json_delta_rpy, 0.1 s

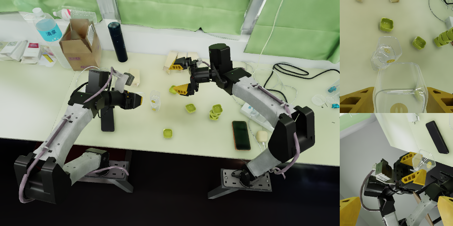R 304 29 276, 2 96 -29, -41 -26 -87, 79. L 260 180 187, 47 -64 -61, -48 -76 43, 46. Camera -161 25 852, 48 1 -88, 7 -100 2

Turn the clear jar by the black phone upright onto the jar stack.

{"right": {"position": {"x": -0.5, "y": 2.2, "z": -2.0}, "rotation": {"roll": -0.2, "pitch": 0.4, "yaw": -0.1}}, "left": {"position": {"x": 4.3, "y": -5.7, "z": 8.9}, "rotation": {"roll": -3.2, "pitch": -2.7, "yaw": -0.4}, "grip": 0.38}}
